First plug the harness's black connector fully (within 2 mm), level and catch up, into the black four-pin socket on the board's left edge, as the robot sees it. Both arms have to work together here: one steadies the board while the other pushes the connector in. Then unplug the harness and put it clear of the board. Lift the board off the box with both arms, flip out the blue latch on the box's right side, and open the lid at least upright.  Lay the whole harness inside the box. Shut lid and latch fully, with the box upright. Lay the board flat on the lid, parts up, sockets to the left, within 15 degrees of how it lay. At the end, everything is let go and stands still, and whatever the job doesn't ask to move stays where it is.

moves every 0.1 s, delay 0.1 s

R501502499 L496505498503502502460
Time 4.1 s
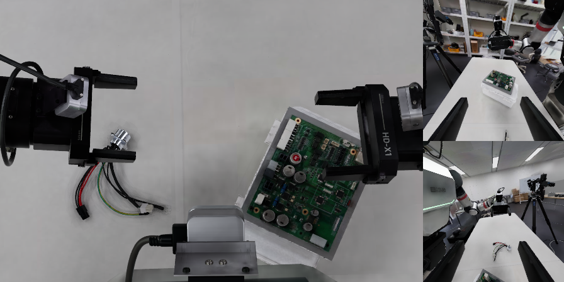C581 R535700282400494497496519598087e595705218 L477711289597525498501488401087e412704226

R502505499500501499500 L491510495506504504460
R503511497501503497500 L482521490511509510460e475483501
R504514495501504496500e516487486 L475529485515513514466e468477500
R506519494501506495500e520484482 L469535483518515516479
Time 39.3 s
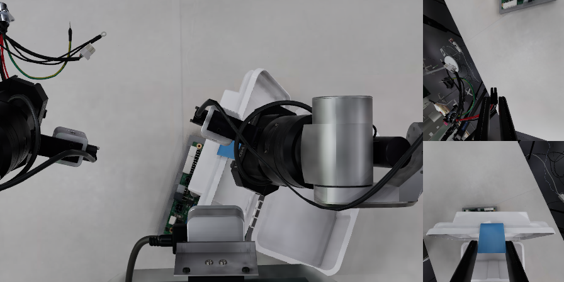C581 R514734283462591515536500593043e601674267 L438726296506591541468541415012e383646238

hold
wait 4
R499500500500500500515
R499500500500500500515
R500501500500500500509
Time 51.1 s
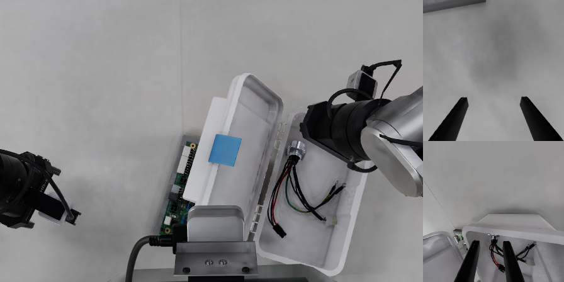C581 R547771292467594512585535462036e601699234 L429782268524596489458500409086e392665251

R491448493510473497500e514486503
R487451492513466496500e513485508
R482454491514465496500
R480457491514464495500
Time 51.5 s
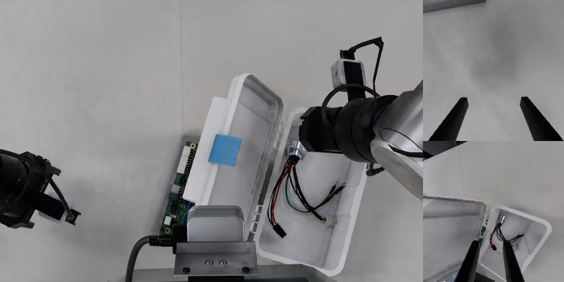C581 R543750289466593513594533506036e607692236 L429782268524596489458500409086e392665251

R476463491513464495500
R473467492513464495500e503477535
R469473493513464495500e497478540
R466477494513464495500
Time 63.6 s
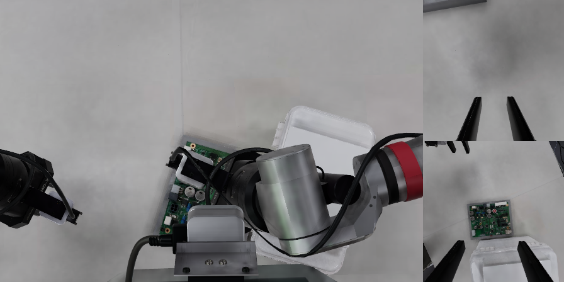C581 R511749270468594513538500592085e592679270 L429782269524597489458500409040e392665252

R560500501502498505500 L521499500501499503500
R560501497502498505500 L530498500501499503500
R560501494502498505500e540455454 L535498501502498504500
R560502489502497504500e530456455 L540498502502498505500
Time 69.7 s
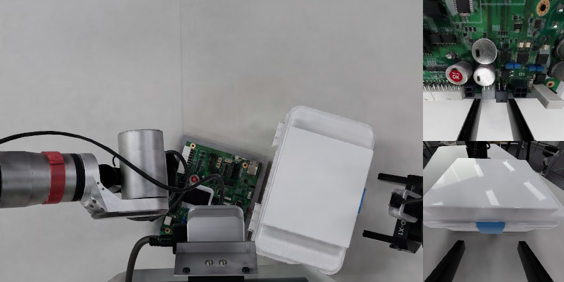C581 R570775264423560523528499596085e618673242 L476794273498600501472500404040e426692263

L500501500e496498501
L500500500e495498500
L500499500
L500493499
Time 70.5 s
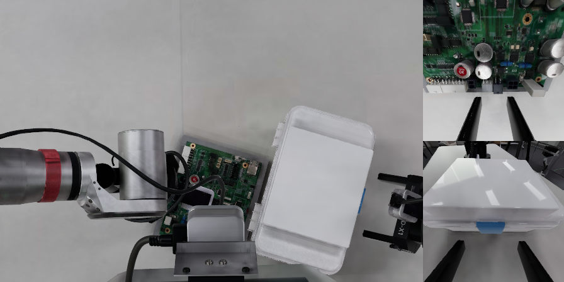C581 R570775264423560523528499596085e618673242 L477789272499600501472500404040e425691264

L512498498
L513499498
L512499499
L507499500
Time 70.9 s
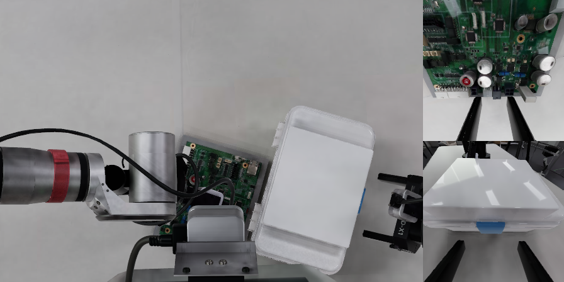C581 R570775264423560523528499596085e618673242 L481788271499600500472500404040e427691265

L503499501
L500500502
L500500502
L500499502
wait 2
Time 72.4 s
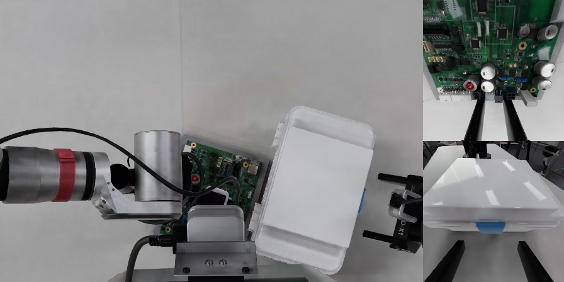C581 R570775264423560523528499596085e618673242 L482788272500600500472500404028e428691265

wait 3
L496500501
L492499502
L483499505
L478499505
R495504501 L474500506
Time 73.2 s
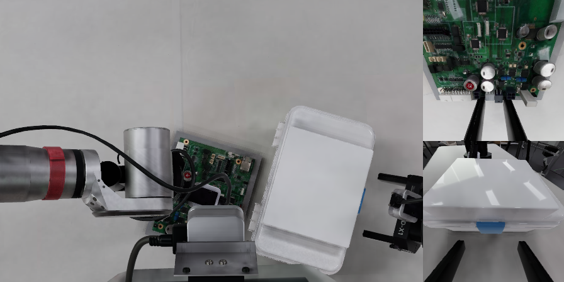C581 R570775264423560523528499596085e618673242 L478788273500600501472501404028e425690265

R491508502 L474500505
R489512504 L474500506
R489513505 L474500506
R489511504e495512496 L474500506
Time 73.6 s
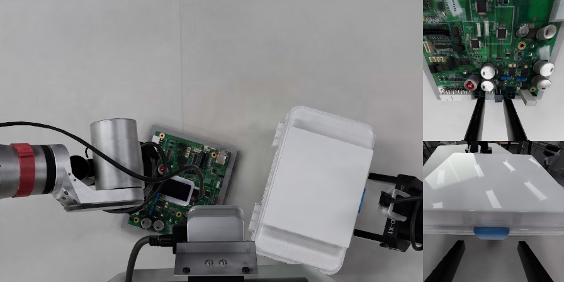C581 R566779265423560523528500596085e616676243 L467788276500600501472501404028e418686264

R490508504500501500500e496509496 L474500505
R490504501500503500500 L474500505
R490501500500504500500 L473500505e484495492
R489500497500505500500 L473500506e484495491
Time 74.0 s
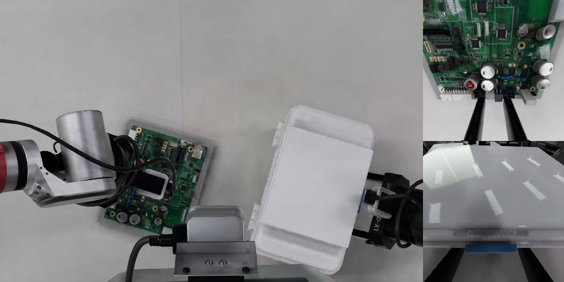C581 R561782266424560525530499595085e615680241 L457788279500600501472501404028e411682262

R489500497500506500500 L473500507
R489499496499506501500 L476500506
R489499496500506500500 L479501505
R490499496500505500500 L489501502
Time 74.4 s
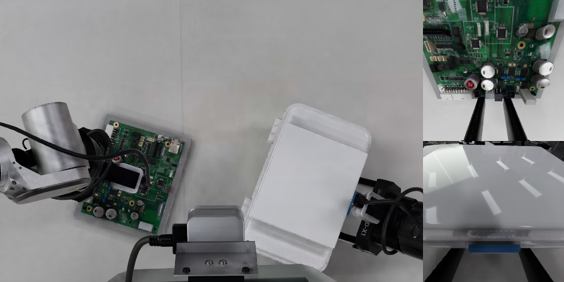C581 R557782264426560531538499592085e616680238 L447788281500600501472501404028e406680260

R492499495499505501500 L495500500
R504492494 L498500499
R514486491 L498500499
R519486492
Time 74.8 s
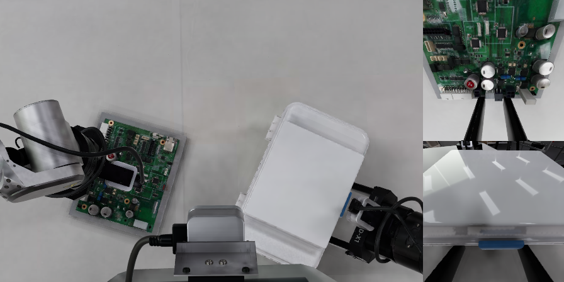C581 R557779262428560534543500590085e617679234 L445788282500600501472501404028e405679259

R515488491
R508494494
R502499497
hold
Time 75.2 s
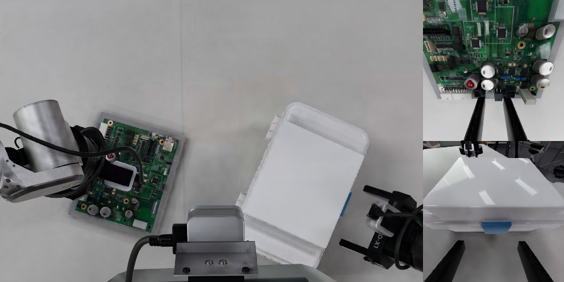C581 R562776260428560535543500590085e620674233 L445788282500600501472501404028e405679259

hold
R502492501499499498500 L500501499500500500514
R505485503498498495500 L500502499500500500514
R511470509497496490500 L500501500500500500509
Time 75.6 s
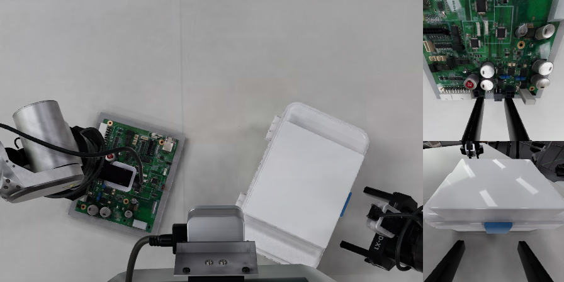C581 R562774259429562533542500591085e621670234 L445788281500600500472500404036e405679259

R514458512495494487500
R509456515495494487500 L496499503
R503460513495494487500 L490497505
R490469512496495489500 L488495504499500498500
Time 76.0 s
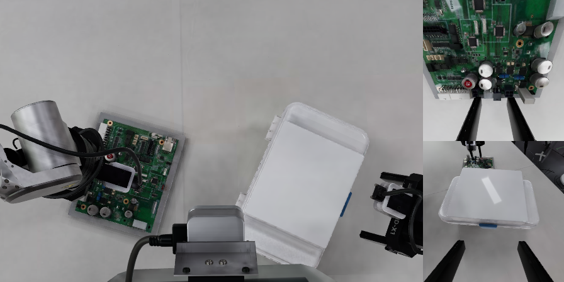C581 R566758264440577522535500594085e625651237 L444788281500600500472500404041e404679259

R479477513497496490500 L490495503499500495500
R462487513497498492500 L492494501498499492500
R451494514498498493500 L493493498497499490500
R443497512498498494500 L494493498498499489500
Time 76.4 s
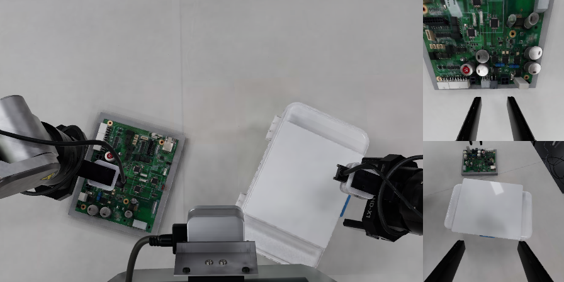C581 R555751268452586515531500595085e623648242 L440786281509600497471500404041e400675257

R440497514499499493500 L494493497497499489500
R438497515499499493500 L495494497497499491500
R438497514499498494500 L496495500499499492500
R439498514499498494500e448553536 L498498500500499496500
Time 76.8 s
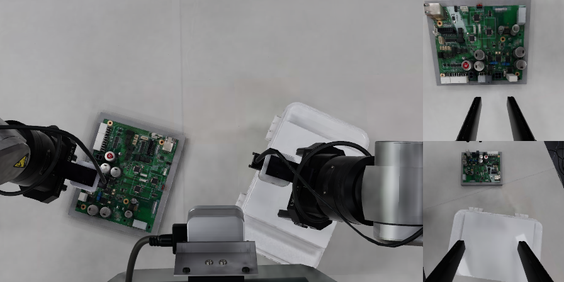C581 R530750272462592512529500596085e613669255 L439783279524597493471500404041e396671254

R439498514498499493500e439546534 L498500501
R441500513498499494500
R443502513498499494500
R455513509498500494500
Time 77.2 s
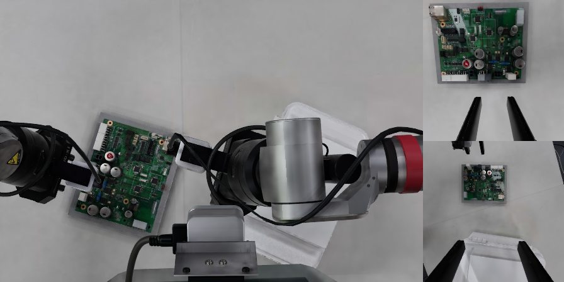C581 R505751276471595509527500596085e588686268 L438783279526596493472501404041e395671253

R465521508499500495500
R479536505499500496500e469508504
R487545504e479510497
R497551502
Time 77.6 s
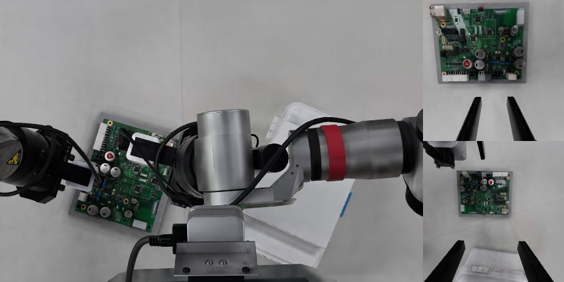C581 R491762279476597507527500596085e570691271 L438783279526596494472501404041e395671253

R500552499
R502538498
R502524499
R500511500
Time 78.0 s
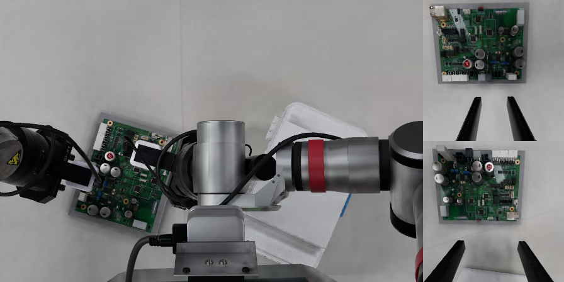C581 R491780279477597507527500596085e565697267 L438783279526596494472501404041e395671253

R501504499
hold
hold
hold
R500506500 L500505500500500500540
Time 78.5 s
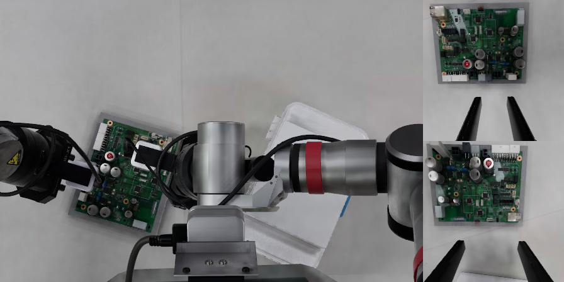C581 R491782279477597507527500596085e564698266 L438783279526596494472501404041e395671253

R500511501 L501510500499500500540
R500519501499501500500 L502518500499500501532
R499525501 L503523500500500501514
R498520500499501501500 L503518498500500501505
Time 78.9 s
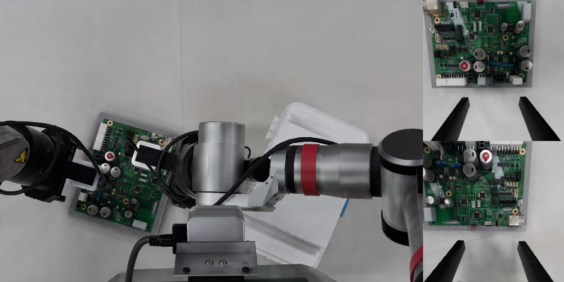C581 R491788280476597507528500596085e562699265 L439788280526596493472501404084e398675254

R497512501 L503512497
R495506502 L504506498
R493502502 L505502497
R492498502 L506500496
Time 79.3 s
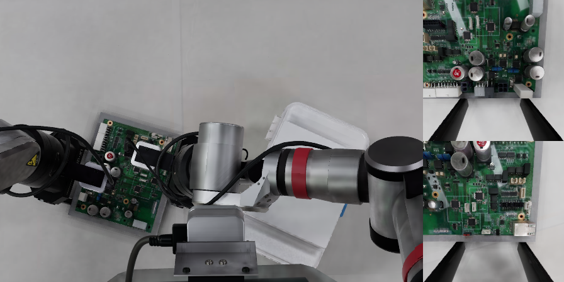C581 R489793280476597506528501596085e559701263 L441792279525597493472501404086e401679255

R493497502500500501500 L508500497499501498500
R491495502501500503500 L511500497499501497500
R487494502501500504500 L515499495499501497500
R484493502500500504500 L519499493499501496500
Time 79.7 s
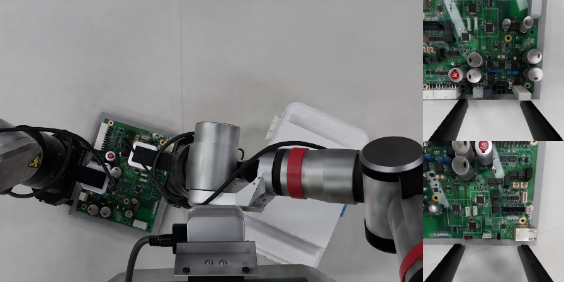C581 R488793280476597506528501596086e558701263 L442792279525597493472500404087e401679255

R481491502500500505500 L523499492499501496500
R481490502501500505500 L522499492499501496500
R482491502501500505500 L522498492498502495500
R482491502501500506500 L522498492498502495500
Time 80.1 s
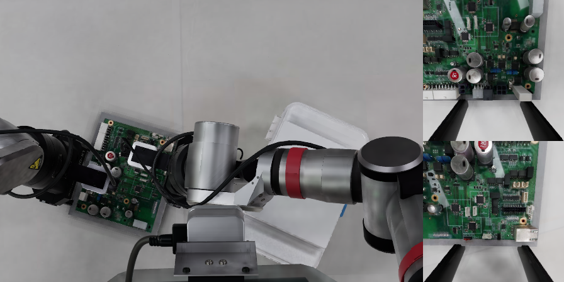C581 R488793280477597506528501596086e557701263 L442792279524597493472501404087e401679255

R482490502501500506500 L522498492498501495500
R482490502501500506500 L522498492499501495500
R482491502501500505500 L522498492499501496500
R482491502501500505500 L522498493498501496500
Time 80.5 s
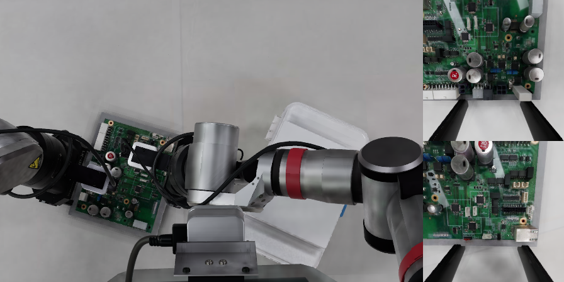C581 R488793280477597506528501596086e557701263 L442792279525597493472501404087e401679255

R482490502501500506500 L522498493498501495500
R482490502501500506500 L522498492498501495500
R482490502500500505500 L522498493499501495500
R481490503500500505500 L522498493499501495500
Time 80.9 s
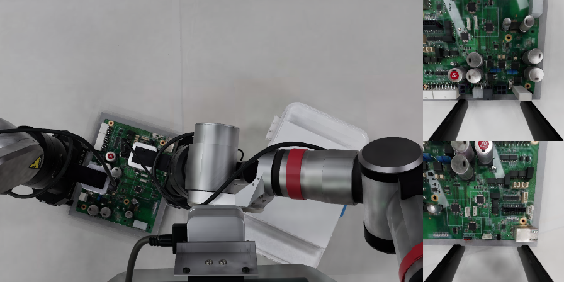C581 R488793280477597506528501596086e557701263 L442792279524597493472500404087e401679255

R481491503501500505500 L522498493499501495500
R482491503501500506500 L522498493499501495500
R482490502501500506500 L522498493499501495500
R481490502501500506500 L522498493498501495500
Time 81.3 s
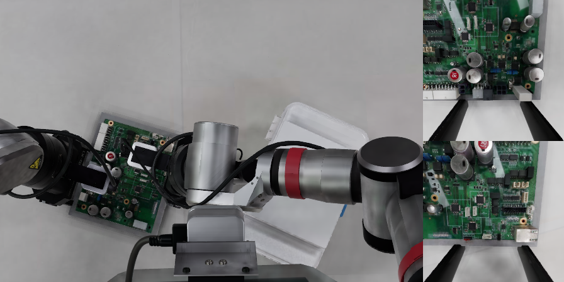C581 R488793280477597506528501596086e557701263 L442792279525597493472501404087e401679255

R481490502501500506500 L522498493498501495500
R482490502501500506500 L522498493499501495500
R481490502501500506500 L522498493499501496500
R481491503501500506500 L522498493499501496500
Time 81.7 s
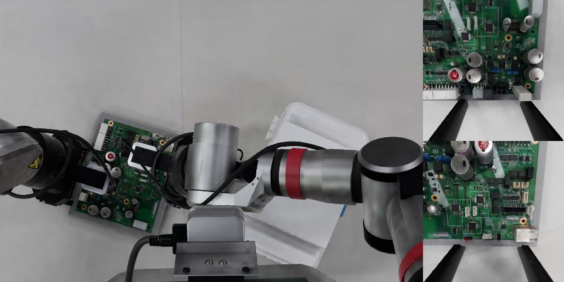C581 R488793280477597506528501596086e557701263 L442792279525597493472501404087e401679255

R482490503500500506500 L522498493498501495500
R482490502500500506500 L522498493498501495500
R481491502501500506500 L522498493499501495500
R481491503501500505500 L522498493499501495500
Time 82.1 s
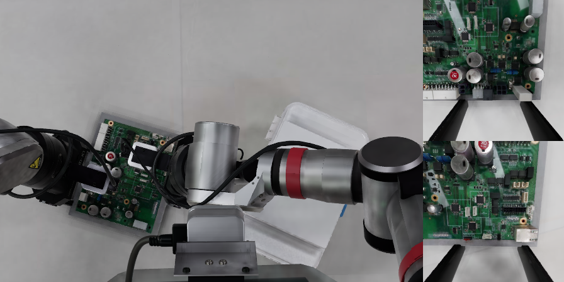C581 R488793280477597506528501596086e557701263 L442792279525597493472500404087e401679255

R482490502501500505500 L522498493499502495500
R482490502501500506500 L522498493498502495500
R482490502501500506500 L522498493498501495500
R481490502501500506500 L522498493499501496500
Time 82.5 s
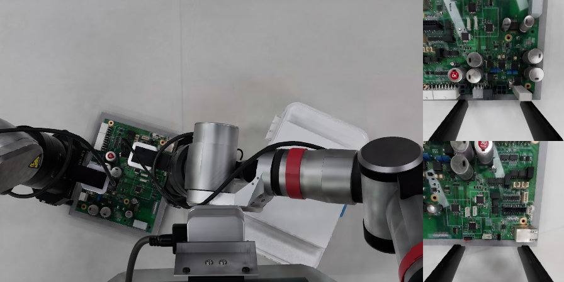C581 R488793280477597506528501596086e557701263 L442792279525597493471500404087e401679255

R481490502501500506500 L522498493499501496500
R481490502500500506500 L522498492499501495500
R481490502500500506500 L522498492498501495500
R482490502501500505500 L522498493498501495500
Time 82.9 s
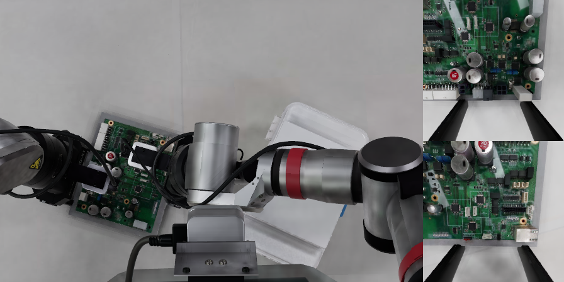C581 R488793280477597506528501596086e557701263 L442792279524597493472501404087e401679255

R481490502501500506500 L522498493499501495500
R481490502501500506500 L522498493499501495500
R481490502501500506500 L522498493499501495500
R481485502501500506500 L522492493499501496500
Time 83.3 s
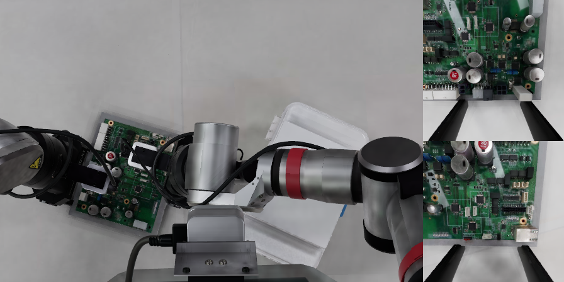C581 R488793280477597506528501596086e558701263 L442792279525597493472501404087e401679255

R480479503501500507500 L522486493499501496500
R480475504500500507500 L521481494499502496500
R480472505501500508500 L520478496499502497500
R480478505501500507500 L520485495499501496500
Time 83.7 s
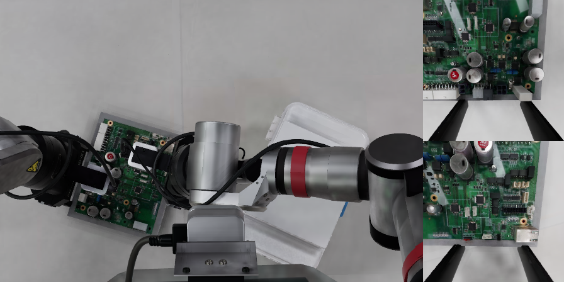C581 R489789279476597505528502596086e559700264 L442788278523597493472500404087e399676255

R480485505501500506500 L520493495499501495500
R480487505501500506500 L520497495499501495500
R481487504501500506500 L521497495499501495500
R481487505501500506500 L520497495499501496500
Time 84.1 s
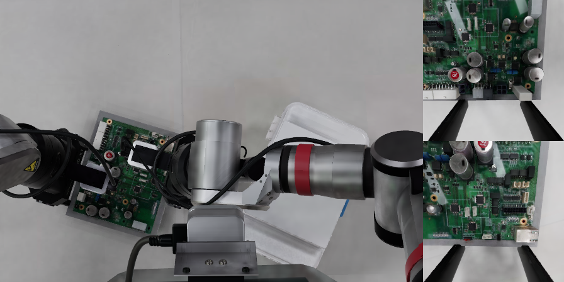C581 R489788279475597505528502596086e561699265 L442786278523597493472500404087e398674255

R480487505501500506500 L520497495499501496500
R481488504501500506500 L521497495499501495500
R481488504501500506500 L521497494499501495500
R481488504501500506500 L521497494499501495500
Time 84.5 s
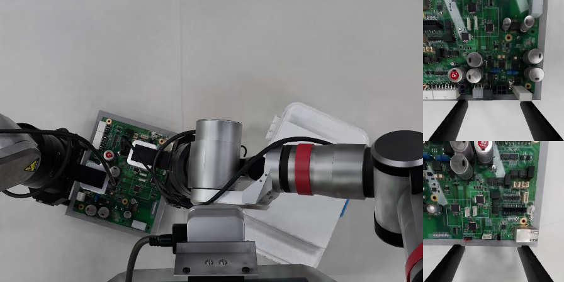C581 R488788280475597505528502596086e561699265 L442786279523597493472500404087e398674255

R481481504502500506500 L521490495499501495500
R481474504502500506500 L521483495499501495500
R481466506501500506500 L520475496499501495500
R482462506501500506500 L519470496500501495500
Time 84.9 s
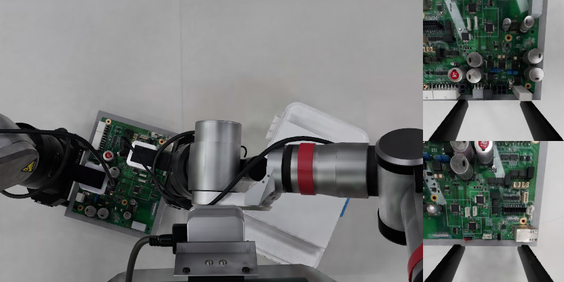C581 R489784279475597505528502596086e562698266 L442782278523597492472499404087e397671255

R482461506502500506500 L519469496500502495500
R483461506502500506500 L519469496499502496500
R483460507502500506500 L519469496499501496500
R484461506501500506500 L518469496499501495500
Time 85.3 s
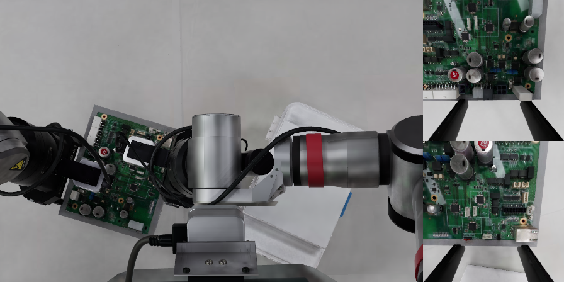C581 R488773279475597505528502596086e565695269 L442771278522597492472499404087e393663254

R484461506501500506500 L518469495499501495500
R485462507502500505500 L518468496500501495500
R485462507502500505500e500491508 L517468495500501495500
R486462506502500505500 L517469495499502496500
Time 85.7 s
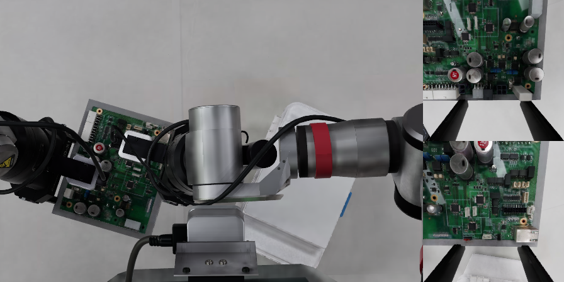C581 R488762279475597505527502596086e567691272 L442760278523597493472500404087e390656252

R486466506502500505500 L517473495499502496500
R486470507502500505500 L517478495499501495500e496494495
R486479506502500506500 L517486494499501495500e498500497
R486486505502500506500e499492506 L517494494499502495500
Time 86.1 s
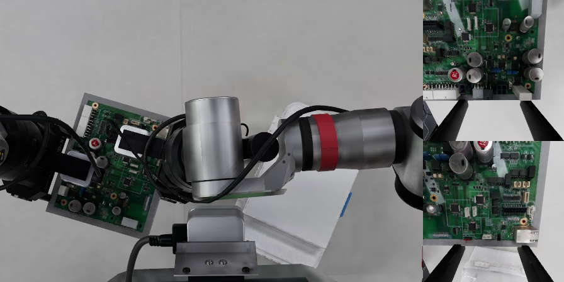C581 R488753280476597505527502596086e567688275 L442751279523597493472500404087e388651250

R486489505502500506500e498493506 L517496494499502496500
R486489505502500505500 L516496493498501496500
R486490505502500505500 L516497493499502496500
R486490505502500505500 L517497493499502495500
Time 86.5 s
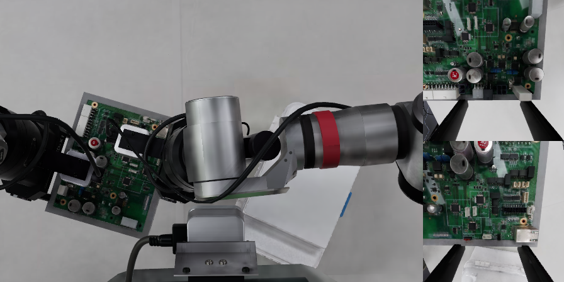C581 R488753280475597505527502596086e568687276 L442751279522597493472500404087e388651250

R486490505502500505500 L517497494499502495500
R486490505502500505500 L517497494499501495500
R493490505502500505500 L523497494498501495500
R499489506502500505500 L530496494498501495500
R506490506502500505500 L537496495499502496500
R509490506501500506500 L541496495500503496500
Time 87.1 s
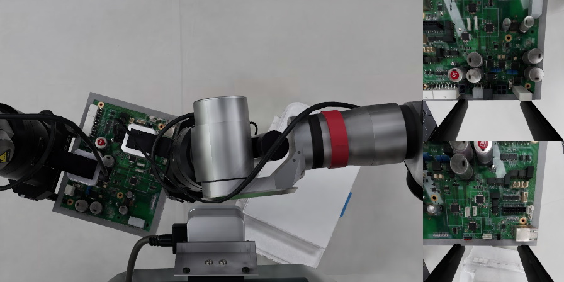C581 R492752280475597506527501596086e571686276 L445751279523597493473499404087e389652252

R511491506501500506500e522487501 L542495495499503495500
R510490506502501505500e521486501 L541495494499502495500
R510490506502500505500 L542495494499502495500
R510490506502500505500 L542495494499503495500
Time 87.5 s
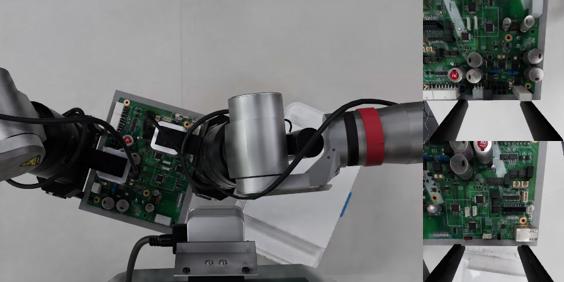C581 R502752281475597505527502596086e581682275 L455751279523597493473499404087e393657257

R511491506502500505500 L542495495499503495500
R509491507502500506500 L541495494499502495500
R509490507502500506500 L541495494499502495500
R509489507502500506500 L541495495499502495500
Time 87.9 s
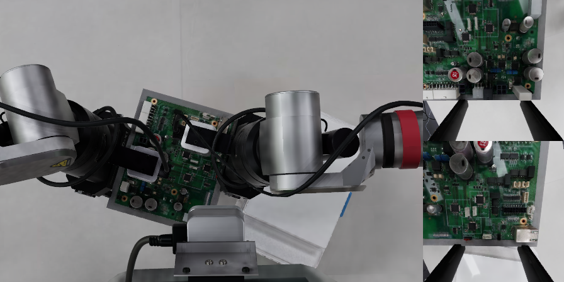C581 R513753281475597505527502596086e590679272 L466751280523597493473499404087e398661262

R509489508502500506500 L540495495499502496500e519518511
R508490508502500505500 L540494495499502496500e519518510
R505490508503500505500 L537495494499502495500
R501489508503500506500e512496491 L533495494499502495500
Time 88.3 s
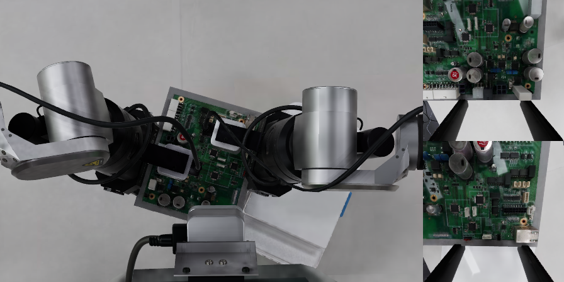C581 R523753282476597504527503596086e598675269 L476750281523597493472499404087e404666266

R493489508503500506500 L525495494499502495500
R486490507502500506500 L518495494499502495500
R484489507503500506500 L516495494499502495500
R484489507503500506500 L516495493499502495500
